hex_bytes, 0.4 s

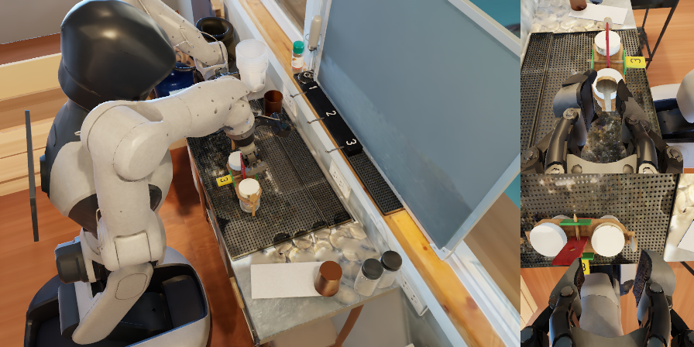R -17 869 721, 21 97 7, 32 0 -95, 56. L -88 880 887, 30 35 -89, -95 2 -32, 19. Camera 1082, 0 78 62, 100 0 0

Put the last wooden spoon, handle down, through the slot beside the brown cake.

8008008008008008008987C87FE87C7FE7FD808FFF
